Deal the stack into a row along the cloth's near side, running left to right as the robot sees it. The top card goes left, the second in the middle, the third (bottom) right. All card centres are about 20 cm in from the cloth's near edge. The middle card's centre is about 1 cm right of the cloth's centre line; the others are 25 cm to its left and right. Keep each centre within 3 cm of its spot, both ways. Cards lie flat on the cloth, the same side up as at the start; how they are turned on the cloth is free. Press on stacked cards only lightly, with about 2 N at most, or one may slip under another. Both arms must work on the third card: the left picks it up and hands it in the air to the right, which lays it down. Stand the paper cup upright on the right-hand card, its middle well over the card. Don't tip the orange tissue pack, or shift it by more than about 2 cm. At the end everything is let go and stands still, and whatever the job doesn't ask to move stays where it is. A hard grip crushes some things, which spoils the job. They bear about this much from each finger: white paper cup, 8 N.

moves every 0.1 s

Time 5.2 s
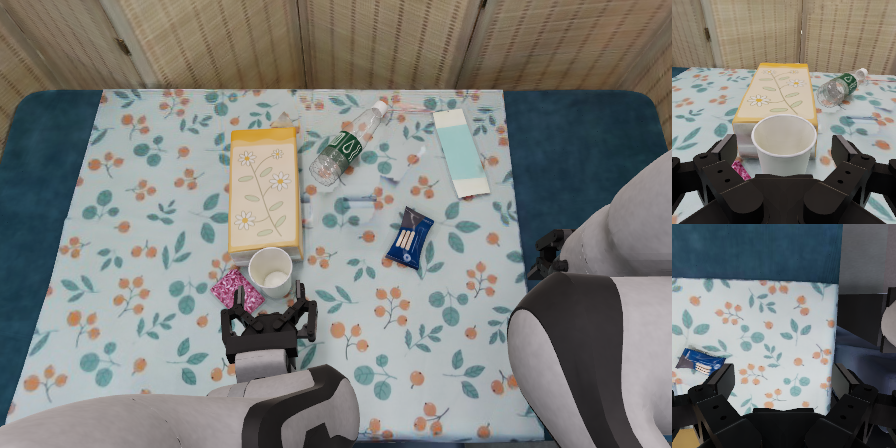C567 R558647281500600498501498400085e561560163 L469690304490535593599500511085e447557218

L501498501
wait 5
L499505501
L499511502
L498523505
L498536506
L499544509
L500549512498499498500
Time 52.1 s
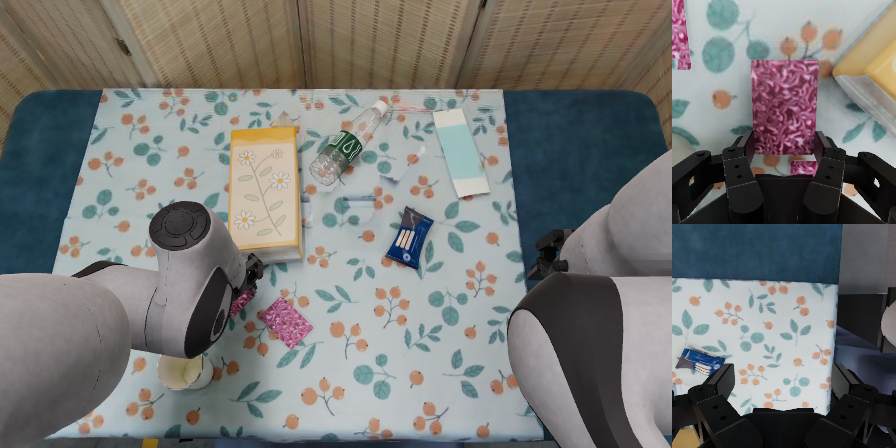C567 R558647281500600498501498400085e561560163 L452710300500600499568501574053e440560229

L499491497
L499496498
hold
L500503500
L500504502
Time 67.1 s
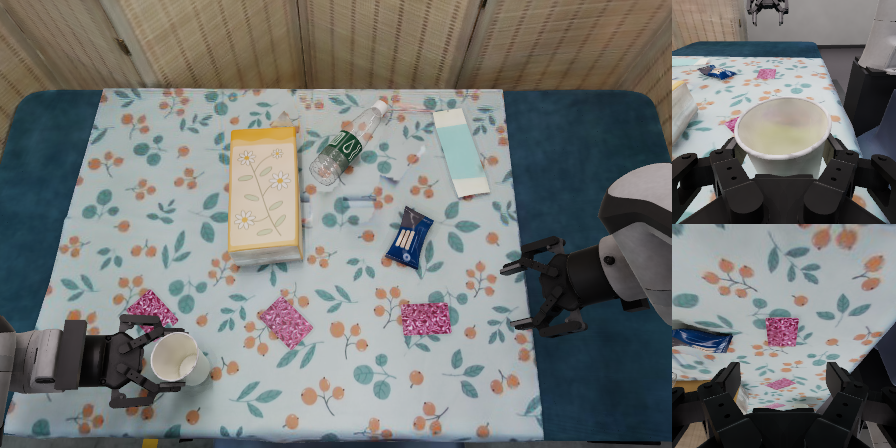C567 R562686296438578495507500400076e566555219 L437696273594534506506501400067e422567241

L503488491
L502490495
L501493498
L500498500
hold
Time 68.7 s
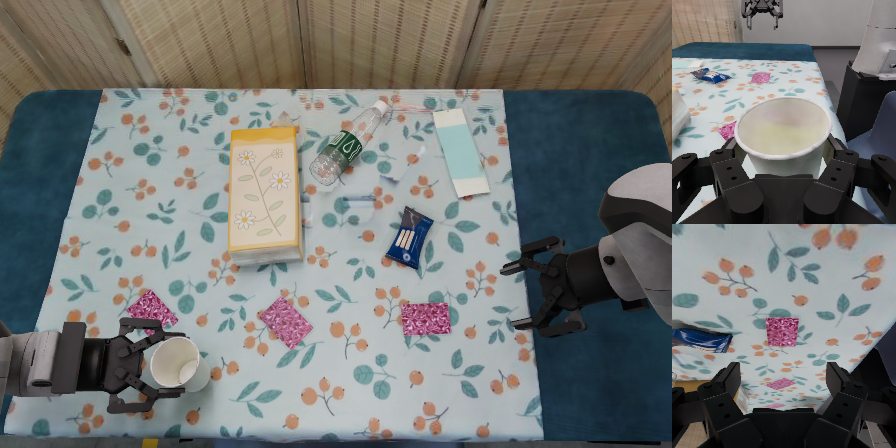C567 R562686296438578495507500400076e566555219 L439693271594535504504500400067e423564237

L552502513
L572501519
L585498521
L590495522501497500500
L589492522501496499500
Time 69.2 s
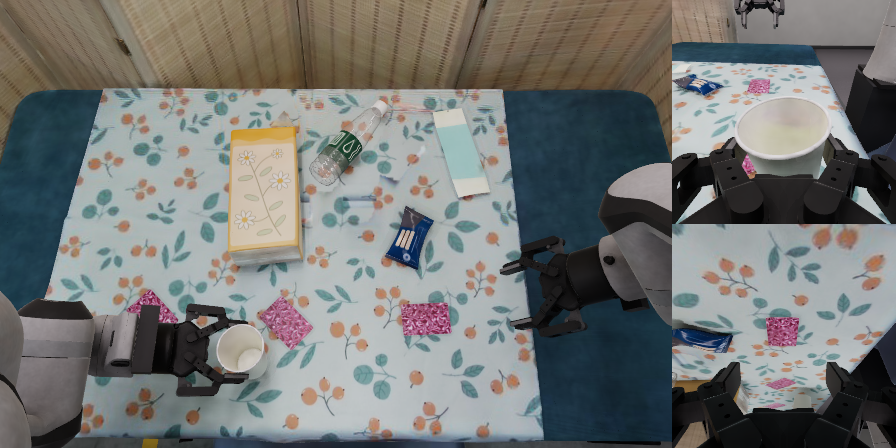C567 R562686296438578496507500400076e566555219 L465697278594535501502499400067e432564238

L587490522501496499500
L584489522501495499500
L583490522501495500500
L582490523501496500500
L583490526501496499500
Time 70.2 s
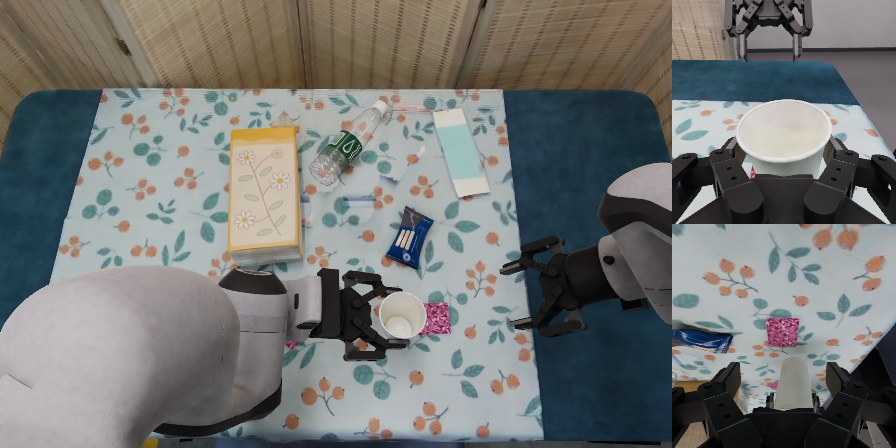C567 R562687297438578495507500400076e566556219 L526693290594535502502500400067e454566236

L549512524500496499500
L540516523499496499500e518520522
L527517520499495499500e512519521
L518516519499495499500
L509512518500495498500
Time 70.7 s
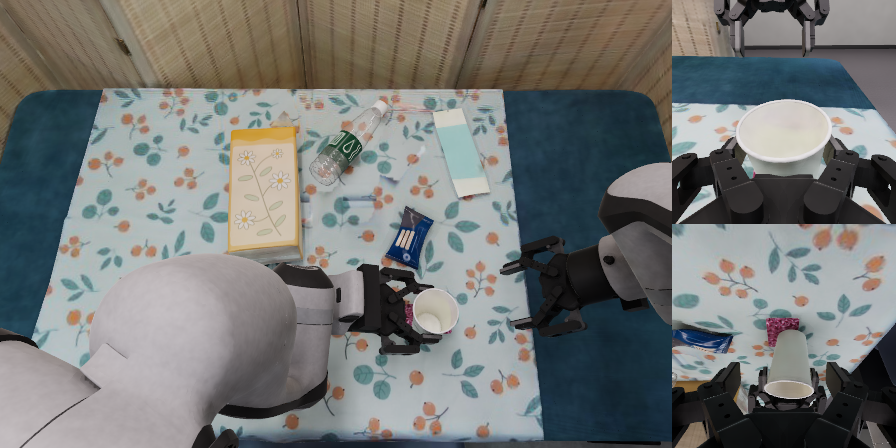C567 R562687297438578496507500400076e566556219 L538699293593536501501499400067e460571241

L504510517500495498500
L503504516501495497500
L503501515501495497500
L504497514502495497500
L505496514502496497500
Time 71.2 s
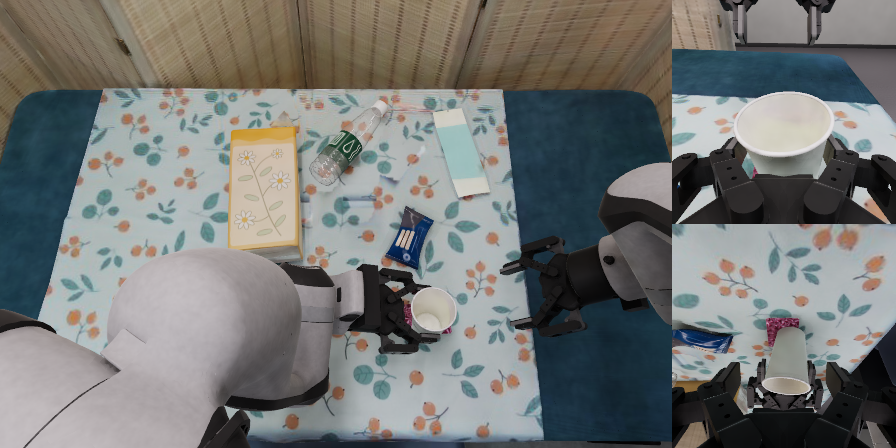C567 R562687297438578496507500400076e566556219 L538702294593537501502498400067e461573243

L505495514502496497500
L504495514502496497500
L503497511502497497500
L501499507502498498500
L501501503
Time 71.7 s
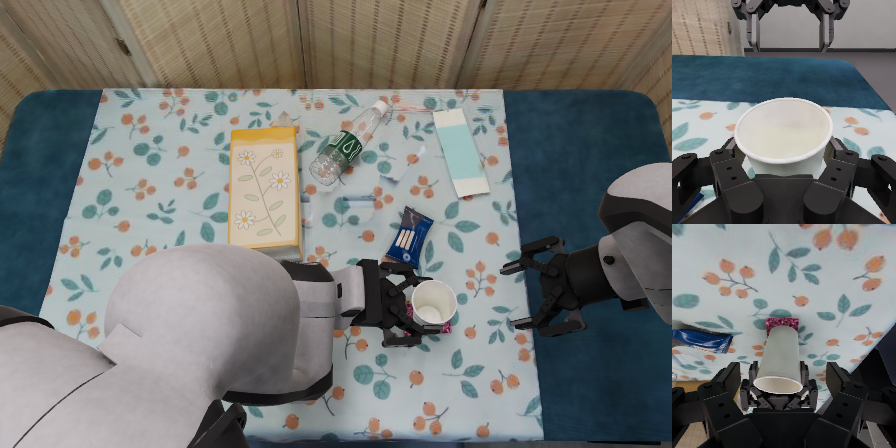C567 R562687297438578496507500400076e566556219 L539701297594535505505500400067e461573244

L501500501
L501500499
hold
hold
hold
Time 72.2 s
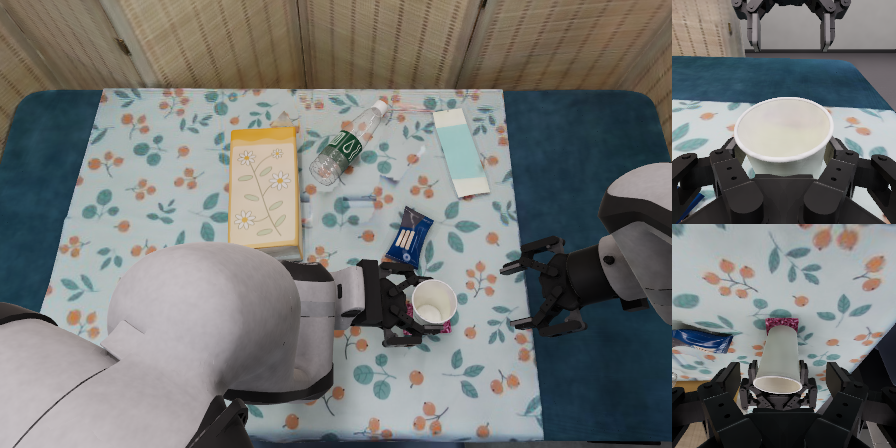C567 R562687297438578496507500400076e566556219 L539701297594534505506500400067e461574244

hold
L499499499500500500518
L499499500500500500518
L499499500500500500517
L499499500500500500506
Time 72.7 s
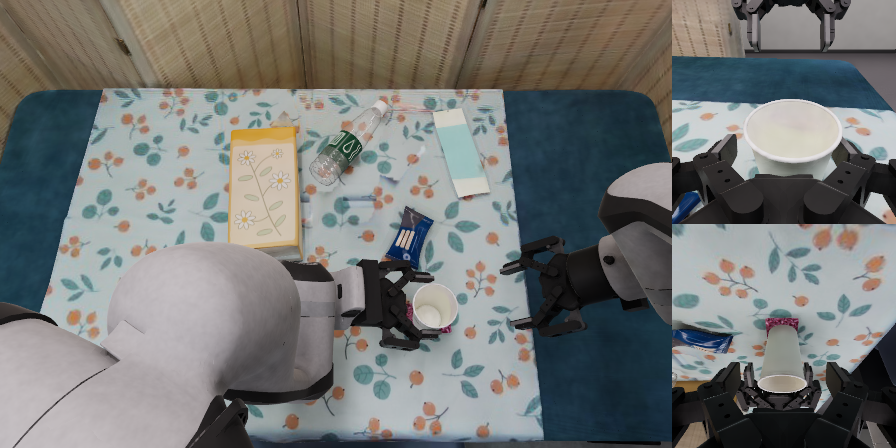C567 R562687297438578496507500400076e566556219 L539701297594534505506500400085e461574244

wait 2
L493498499
L487496499
L474491499
L463486497
L454472494
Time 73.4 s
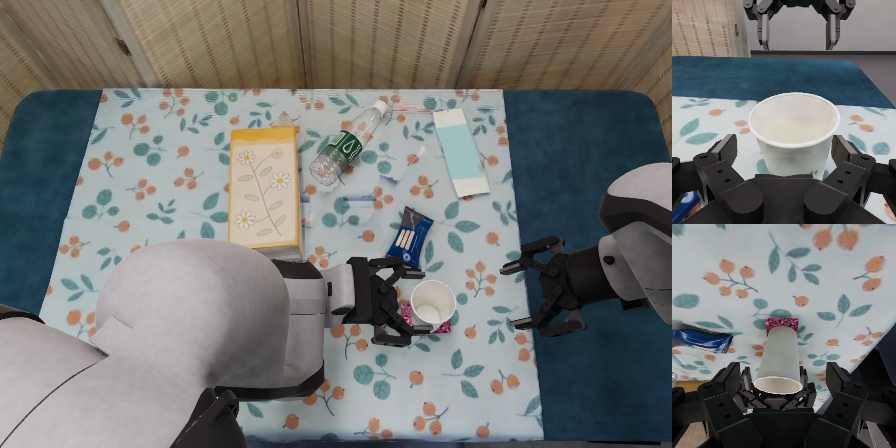C567 R562687297438578496507500400076e566556219 L534701299594533507508500400085e459573244

L450459491
L454451489
L459447487498502501500
L470456485497502501500
L478466484497502502500
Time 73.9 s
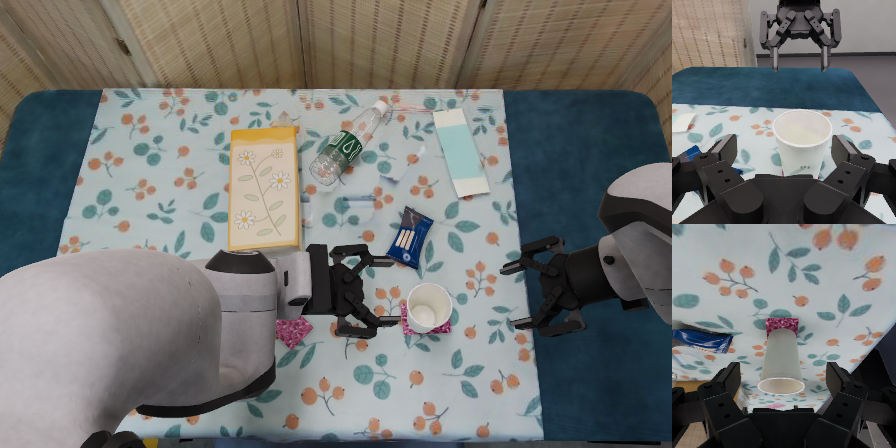C567 R562687297438578496507500400076e566556219 L520687300594533509508503400085e450565236

L486480484497503502500
L491490485497503502500
L493496487497503502500
L493498489496503503500
L494498489497503502500
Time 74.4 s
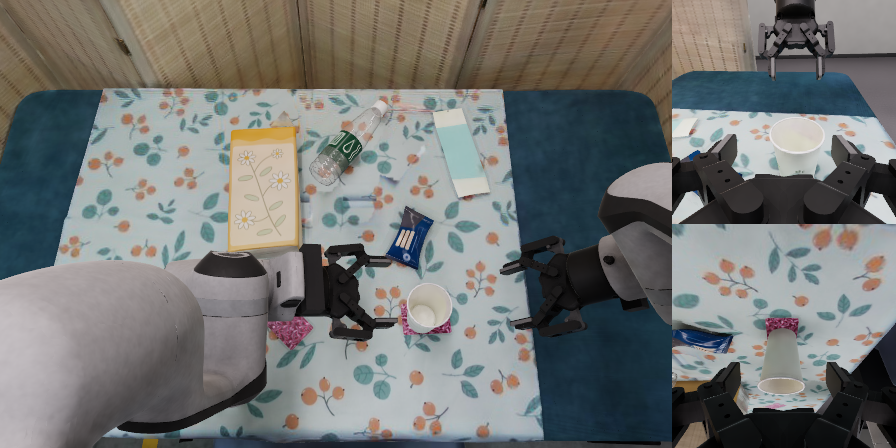C567 R562687297438578496507500400076e566556219 L519684299594532508508503400085e448562232

L494498490497503502500
L494497492498502502500
L495496494
L497496497
L499497498
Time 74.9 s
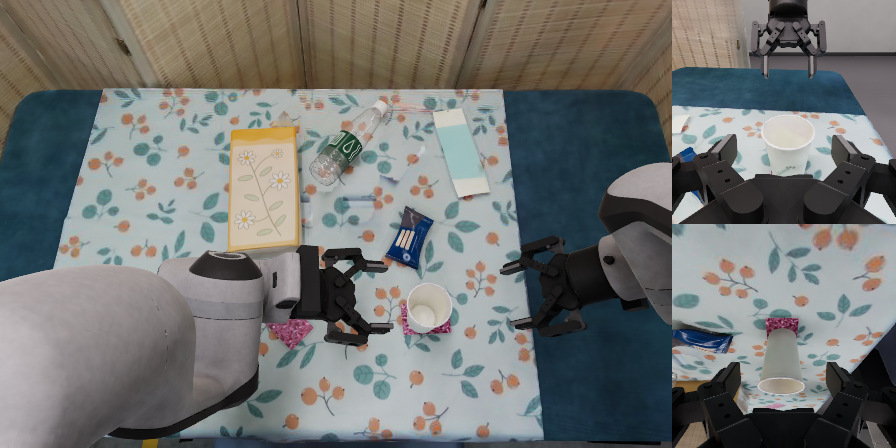C567 R562687297438578496507500400076e566556219 L518684296594534505505500400085e447561231

hold
hold
L501503501
L501503501
L502502501
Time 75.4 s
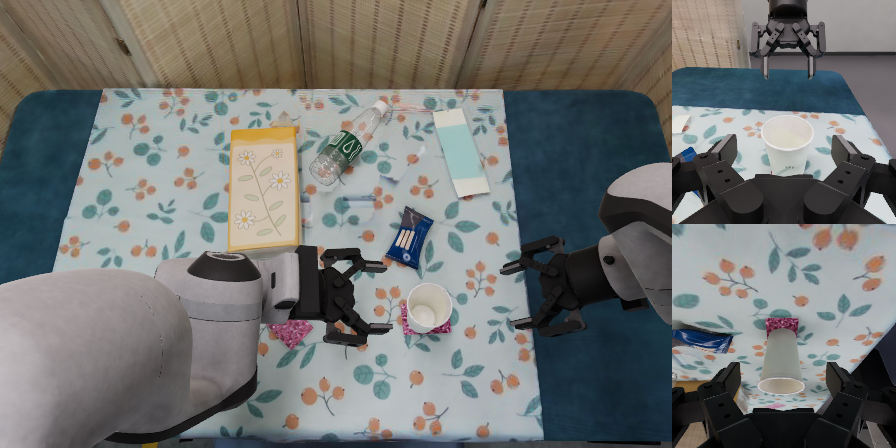C567 R562687297438578495507500400076e566556219 L517683296594534505506500400085e447561230

L502502501
L502502500
L502502500
L502502501
L501502501
L501502501
L501502502
L501502502
L501502502
L501502502
L501502502
L501501502
L501501502
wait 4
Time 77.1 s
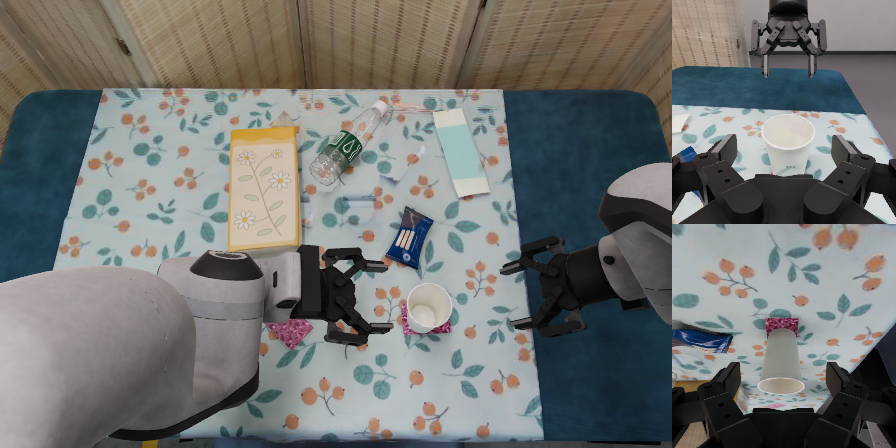C567 R562687297438578495507500400076e566556219 L518684296594535505505500400085e447561230

done
